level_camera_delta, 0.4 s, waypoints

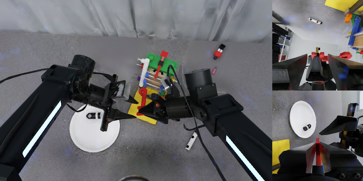R 19 568 117, -85 53 2, -52 -83 21, 7. L -9 569 125, 87 46 -20, 13 17 98, 43. Camera 768, 0 95 31, 100 0 0

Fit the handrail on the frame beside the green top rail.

R500500500500500500493 L509506499501500500501
